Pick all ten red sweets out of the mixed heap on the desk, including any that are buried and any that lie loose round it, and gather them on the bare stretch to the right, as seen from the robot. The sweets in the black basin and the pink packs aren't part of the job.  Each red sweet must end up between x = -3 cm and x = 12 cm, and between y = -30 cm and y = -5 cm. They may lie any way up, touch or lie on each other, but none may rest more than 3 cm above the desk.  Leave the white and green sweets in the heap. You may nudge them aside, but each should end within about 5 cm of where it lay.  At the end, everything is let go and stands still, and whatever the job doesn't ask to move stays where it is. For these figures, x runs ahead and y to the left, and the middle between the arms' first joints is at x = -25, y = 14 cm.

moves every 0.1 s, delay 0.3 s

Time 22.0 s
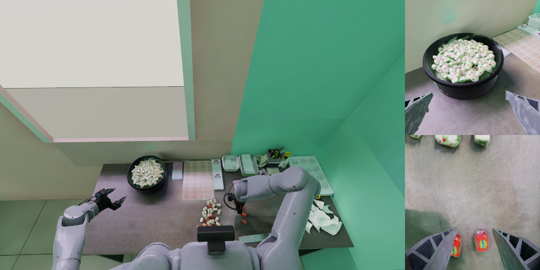C550 R551791350501600501515499599039e591663330 L386753358540557571587501450082e393692246

R451502481499506501500
R463501486500506500500
R471501490500505500500
R481501494500505500500e480499505
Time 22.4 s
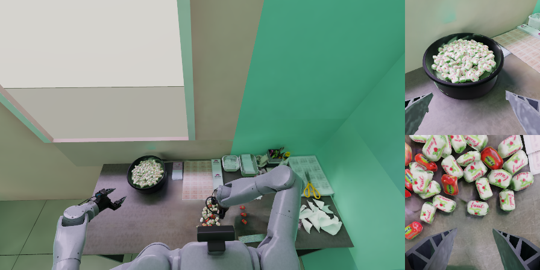C550 R528791343500600500526500596039e582670335 L386753358540557571587501450082e393692246

R487501496500504500500e482495504
R496500500
hold
hold
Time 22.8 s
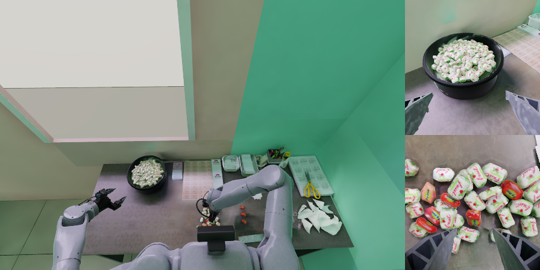C550 R517791339499600499535501594039e575673338 L386753358540557571587501450082e393692246

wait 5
R499507501500497500493
R499514501500494500493
R500516499499494500495
R500515498499495500500
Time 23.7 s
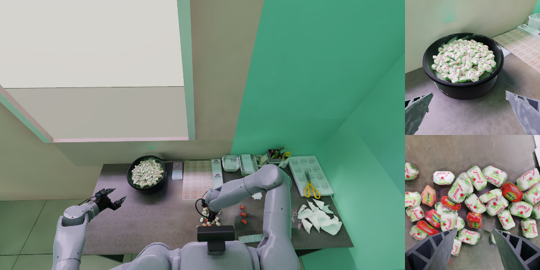C550 R516792340500600500534500594038e572672338 L386753358540557571587501450082e393692246

R500512498e490503502
R500510498e490502502
R501506499
R500504500
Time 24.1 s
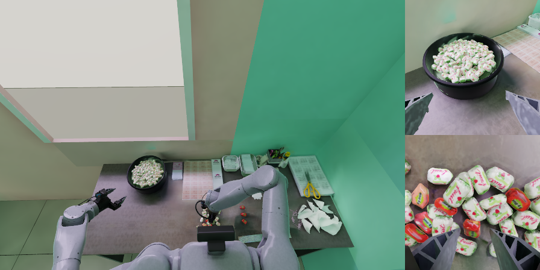C550 R516797340500600500528500596032e570675339 L386753358540557571587501450082e393692246

R500503499500500500468
R500501499500500500468
R500501500500500500483
R500501500500500500483
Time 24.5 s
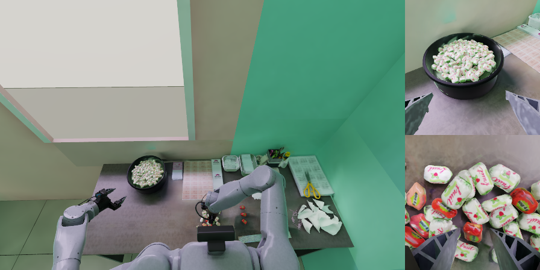C550 R516800340500600500527500596025e568676339 L386753358540557571587501450082e393692246

R500501499500500500483
R500493499
R500486500
R500479501
R500477501
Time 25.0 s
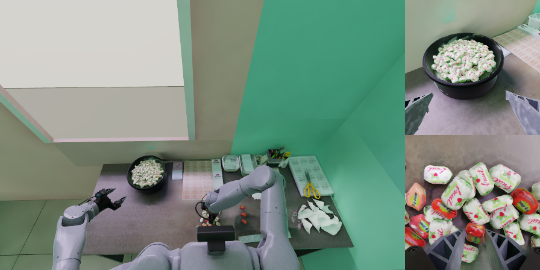C550 R516799339500600500527500596018e568675339 L386753358540557571587501450082e393692246

R499485500
R499494501e498493499
Re497496500
hold
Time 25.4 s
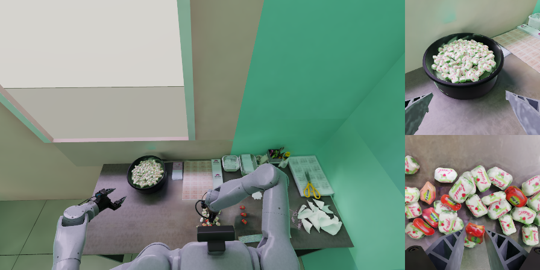C550 R516793340500600500527500596018e570671339 L386753358540557571587501450082e393692246

hold
hold
R509500497500502500490
R519500497500505500490
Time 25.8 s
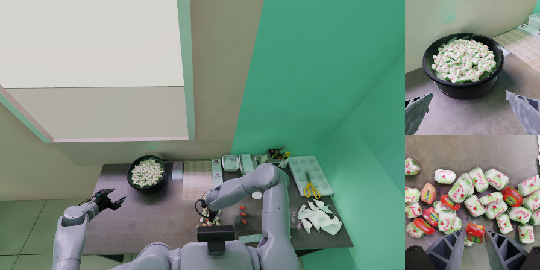C550 R516792340500600501527500596018e570669338 L386753358540557571587501450082e393692246

R535500496500508500490
R544499496500509500490
R555499494500510499490
R560499494500511500490
R562499493500512500490
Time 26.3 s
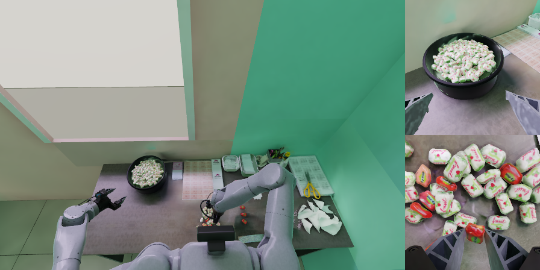C550 R525792338500600500534500594018e577668336 L386753358540557571587501450082e393692246

R562499493500512500490e554496466
R562499493500512500490e553498461
R562500492499513501490
R551505493500512501490
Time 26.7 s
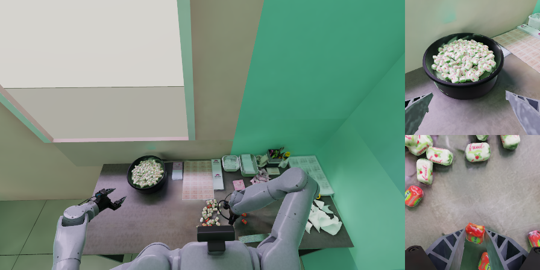C550 R549792335500600501547499589018e595664328 L386753358540557571587501450082e393692246

R539511497501511500490
R522515499500509500490
R510518500500507500490
R503514499500504500490
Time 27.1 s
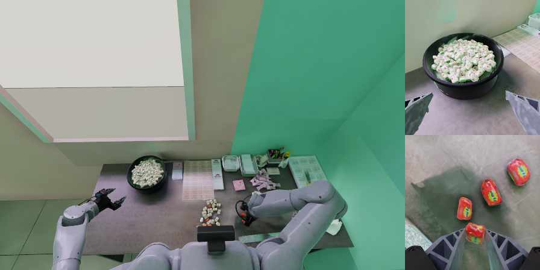C550 R571793332500600500559500580018e611664315 L386753358540557571587501450082e393692246

R502509499e502509500
R501504501500500500522
R502502501500500499522
R501501501500500499517
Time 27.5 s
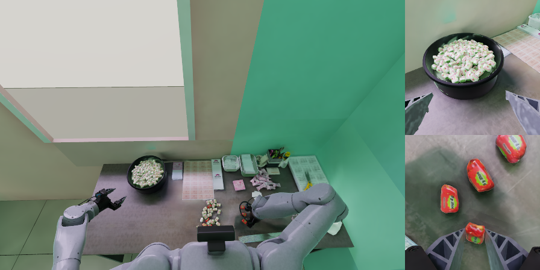C550 R575799332500600500566500575018e613668314 L386753358540557571587501450082e393692246

hold
hold
hold
hold
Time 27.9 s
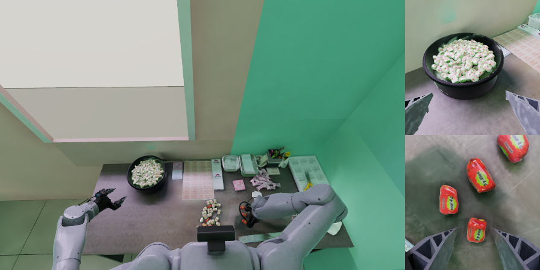C550 R575800332500600500566500575038e613669314 L386753358540557571587501450082e393692246

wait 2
R500491500
R499483500
R484479496501503501500
R472479492500507501500
R454487488500508502500
R444496487501509501500
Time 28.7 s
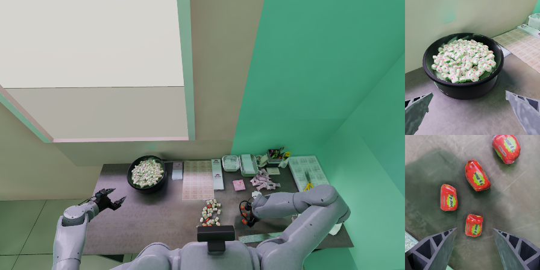C550 R575796332501600500566499575039e613667313 L386753358540557571587501450082e393692246

R440501481499509501500
R439501479498509501500e471525531
R446501482499510501500e472525526
R451502482499510501500
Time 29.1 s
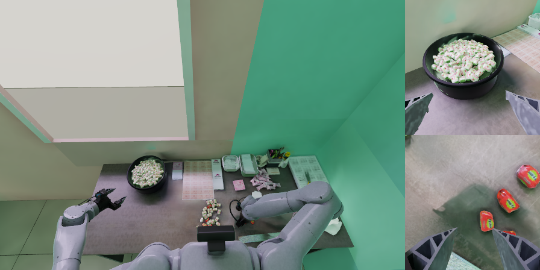C550 R557791328501600501577499563039e609669318 L386753358540557571587501450082e393692246

R463501486499510500500
R470500490500509501500
R481501494500508501500
R487501495499507500500
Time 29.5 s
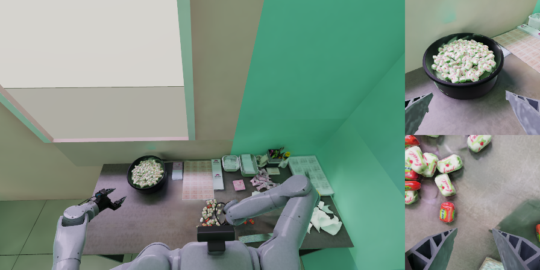C550 R537791322501600500587499549039e598677328 L386753358540557571587501450082e393692246

R494501498500504500500
R497500500
hold
hold
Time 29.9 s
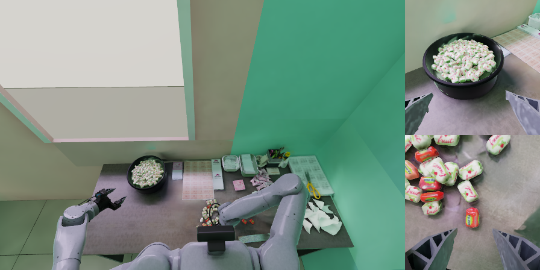C550 R530791320500600500592500539039e593681331 L386753358540557571587501450082e393692246

hold
R500507499500500500494
R499515499500499500494
R500518499
R500516499
R500513499
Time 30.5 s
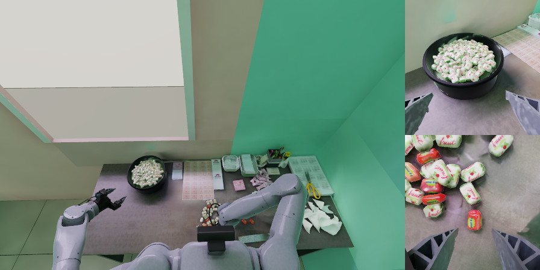C550 R529793320500600500592500539035e592682332 L386753358540557571587501450082e393692246

R500511499
R500508499
R500505499
R500503500500500500467
